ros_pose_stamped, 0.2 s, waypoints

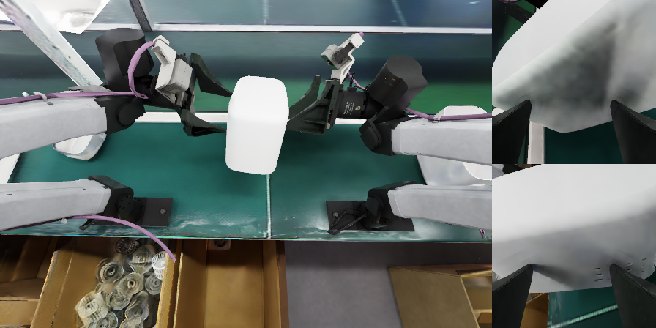R 184 -84 186, 7 100 -1, 76 -5 -65, 79. L 193 54 197, -11 -99 -11, -97 13 -21, 81. Camera -87 2 567, 38 1 -92, 2 -100 -1
right_pose: {position: {x: 0.1841, y: -0.0841, z: 0.1858}, orientation: {x: -0.654, y: -0.276, z: -0.315, w: 0.630}}
right_gripper: {position: 0.0792}
left_pose: {position: {x: 0.1926, y: 0.0536, z: 0.1974}, orientation: {x: 0.435, y: -0.604, z: 0.497, w: 0.446}}
left_gripper: {position: 0.0811}

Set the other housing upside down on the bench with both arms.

right_pose: {position: {x: 0.1970, y: -0.0766, z: 0.1818}, orientation: {x: -0.612, y: -0.387, z: -0.406, w: 0.558}}
right_gripper: {position: 0.0797}
left_pose: {position: {x: 0.1908, y: 0.0436, z: 0.1893}, orientation: {x: 0.353, y: -0.662, z: 0.549, w: 0.368}}
left_gripper: {position: 0.0804}
